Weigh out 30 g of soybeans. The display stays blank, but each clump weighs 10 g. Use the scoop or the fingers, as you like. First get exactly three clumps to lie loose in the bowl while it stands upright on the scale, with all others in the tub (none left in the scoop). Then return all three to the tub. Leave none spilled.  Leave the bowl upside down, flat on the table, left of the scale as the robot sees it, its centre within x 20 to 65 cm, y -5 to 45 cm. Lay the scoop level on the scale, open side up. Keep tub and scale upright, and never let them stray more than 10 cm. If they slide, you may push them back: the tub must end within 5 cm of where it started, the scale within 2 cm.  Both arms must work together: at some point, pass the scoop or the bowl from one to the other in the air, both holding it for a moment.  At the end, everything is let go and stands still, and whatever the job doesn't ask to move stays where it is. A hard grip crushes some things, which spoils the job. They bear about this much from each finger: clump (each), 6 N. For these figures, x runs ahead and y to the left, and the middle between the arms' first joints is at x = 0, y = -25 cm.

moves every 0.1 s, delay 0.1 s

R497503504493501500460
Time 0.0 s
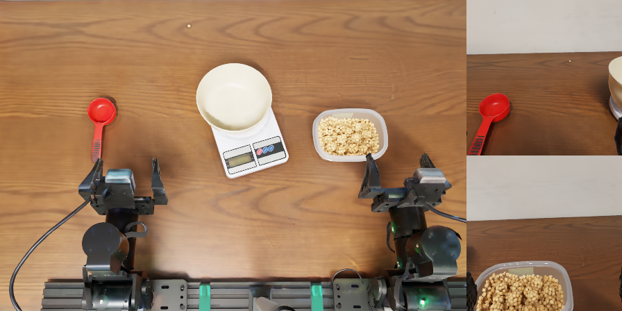C571 R577673307499508600600499501098 L451679307498514599600502502097

R494505507485501501460
R493502510481502502460
R495487511484504502461
R495483512485505502472
R495485513484506503491
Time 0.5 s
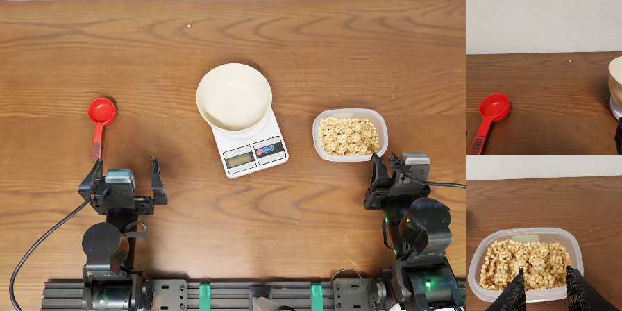C571 R574681310498537593600499502026 L451679307498514599600502502097

R495485515484506503500
R494485516485506503500
R493485517485505503500
R492486517485505504500
R490486518485505504500
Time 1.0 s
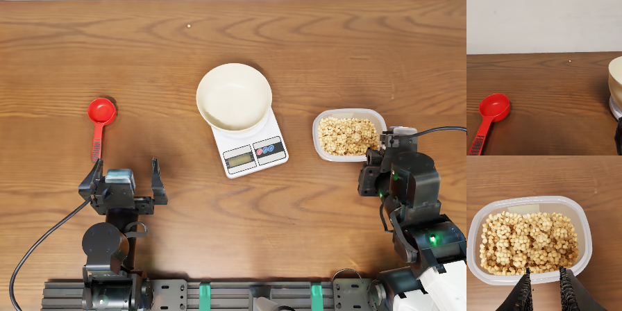C571 R571684313502567574600499498021 L451679307498514599600502502097

R489487519485504504500
R487486520485503504500
R486486521485503505500
R485489520485503505500
R484490520485503505500
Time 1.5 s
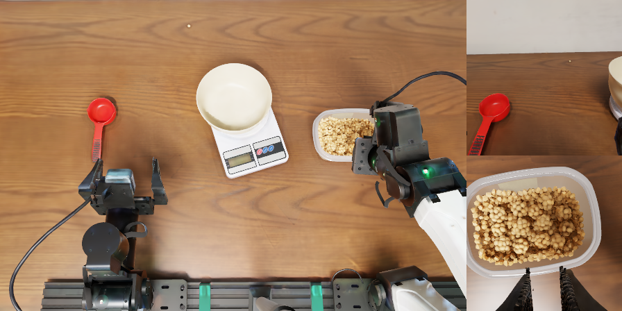C571 R569686317506588547600497492021 L451679307498514599600502502097

R484492520484503506500
R483494522484502506500
R483496522484502506500
R484498521483503505500
R485503521484503505500
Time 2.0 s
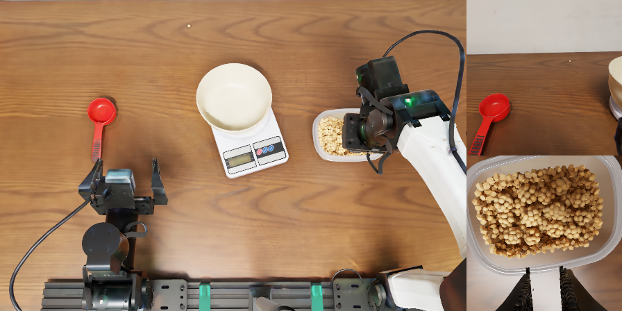C571 R565688321505599516599496490021 L451679307498514599600503502097

R486506521486503505500
R489503517491503505500
R493503513497502504500
R497502511502502503500
R499503510502502503500
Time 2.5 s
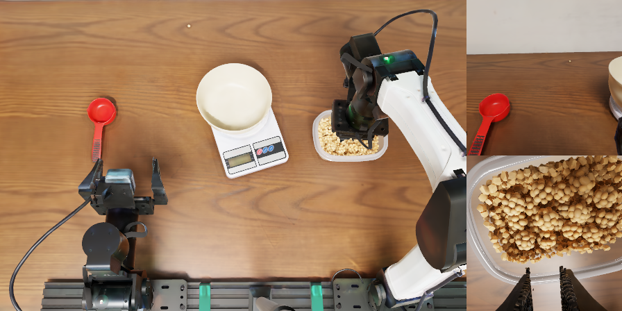C571 R561693325503600497599497490021 L451679307498514599600503502097

R500506508502502502500
R501508507
R501510504
R502511502
R502510502498502501500
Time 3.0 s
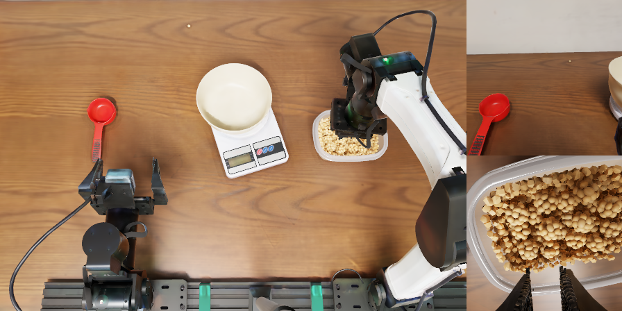C571 R561695326502600499599498489021 L451679307498514599600503502097

R502507502
R501505503
R501502503
R500501504
R501501503
R501501504
R500501503
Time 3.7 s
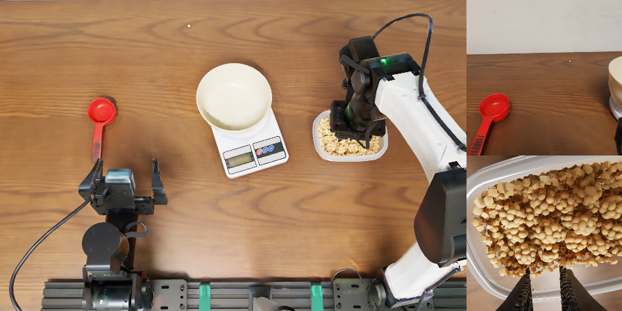C571 R562697326502600497599498488021 L451679307498514599600503502097

R499500503
R499499503
R499499503
R500499503
R500498502
R500498502
R500498502
R500498502
R500498502
R500498502
R500498502
hold
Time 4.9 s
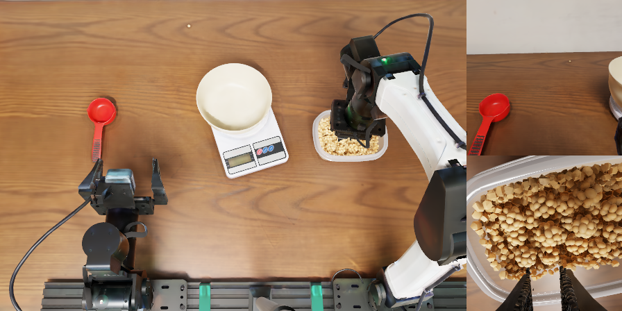C571 R562697327501600497599498487021 L451679307498514599600503502097

hold
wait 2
R500500502501500500508
R500501503501500500508
R500503505
R501505505
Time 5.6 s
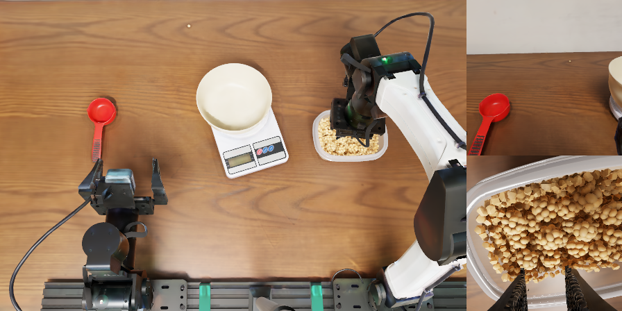C571 R562697328501600498599499487028 L451679307498514599600503502097

R501508504
R501509502
R501511500
R502513498
R503516496
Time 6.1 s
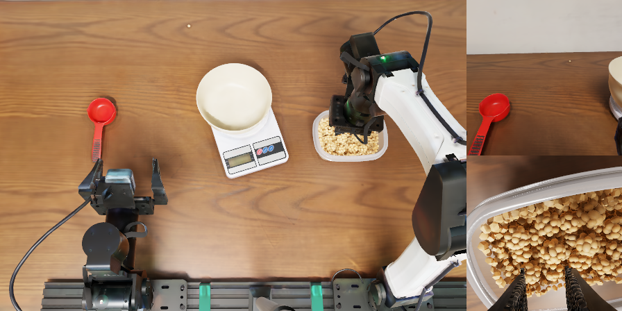C571 R562699331500600501599500487028 L451679307498514599600503502097

R504519492496500499500
R504521489495500499500
R504521487494500499500
R503517487495499499500
R503517488495499499500
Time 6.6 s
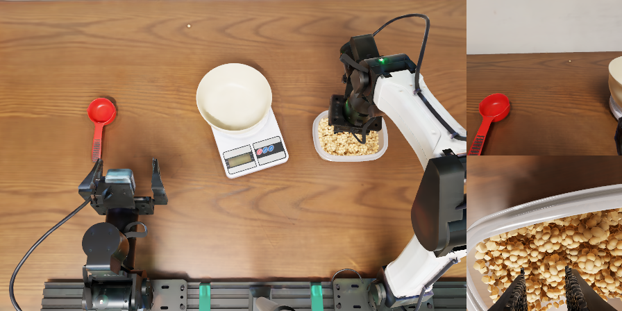C571 R562702332500600502599500486028 L451679307498514599600503502097

R503517488495499499500
R503518488495499499500
R504518487495499499500
R503516487495499499500
R503515487495499499500
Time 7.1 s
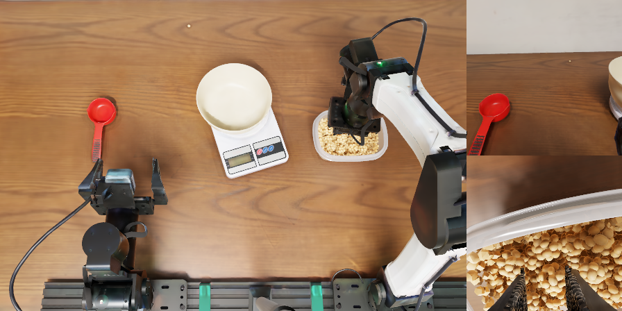C571 R562705332500600502599500485028 L451679307498514599600503502097

R503513487495499499500
R503513487495499499500
R502512488495499499500
R502512487495499499500
R502511487495499499500
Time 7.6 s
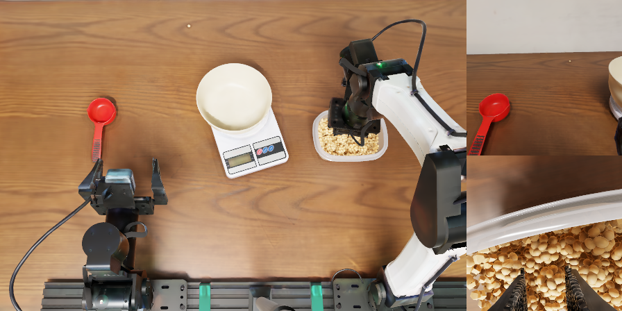C571 R563706332500600502599500485028 L451679307498514599600503502097

R502510488495499499500
R502508490496499499500
R501505494
R501503496
R500501498
